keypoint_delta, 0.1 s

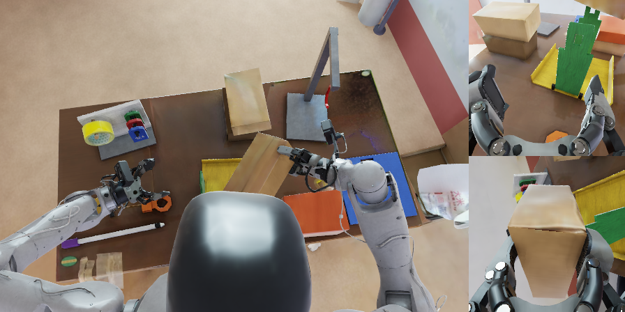R 152 951 361, -74 48 47, 45 88 -18, 75. L -206 1054 332, 89 6 45, 45 0 -89, 99. Camera 1224, 1 93 35, 100 -1 0

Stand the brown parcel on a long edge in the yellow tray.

R477488528517564471494486486 L500500500502499496498499504
